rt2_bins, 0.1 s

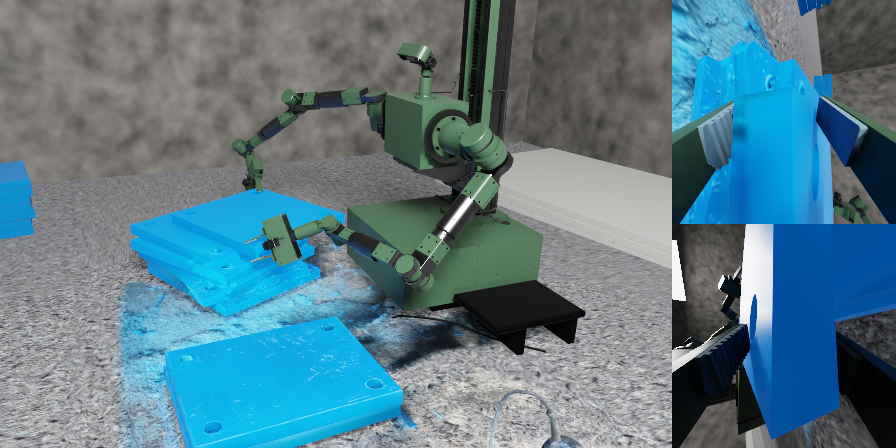R 448 -576 236, 8 91 -41, 17 -41 -90, 60. L 594 -17 226, 77 -48 -42, 23 -40 89, 58. Camera 938 1742 965, -32 -88 -34, -94 34 0

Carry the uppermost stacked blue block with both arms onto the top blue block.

0 128 128 128 128 128 128 199 128 128 128 128 128 128 205
